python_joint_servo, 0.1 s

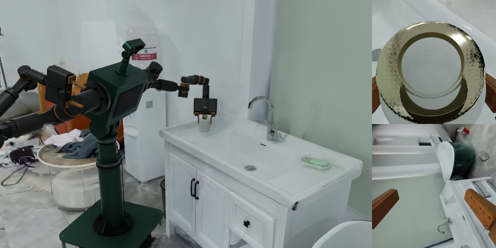R joints 141 4 145 146 99 -92 -29, 261 -503 452, 96 0 -28, -28 2 -96, 72. L joints 14 29 -38 -117 -96 60 26, 471 334 101, 21 -67 -71, -95 -31 1, 65. Base. Camera 1130 -1566 819, -36 87 -34, 93 38 0
right.servo_j([2.457, 0.077, 2.527, 2.553, 1.722, -1.612, -0.501])
right.gripper.move(0.072)
left.servo_j([0.245, 0.504, -0.661, -2.050, -1.667, 1.054, 0.450])
left.gripper.move(0.065)
base.move(0.000, 0.000, 0.000)

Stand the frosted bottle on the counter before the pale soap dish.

left.gripper.move(0.059)
base.move(0.008, -0.006, -0.005)
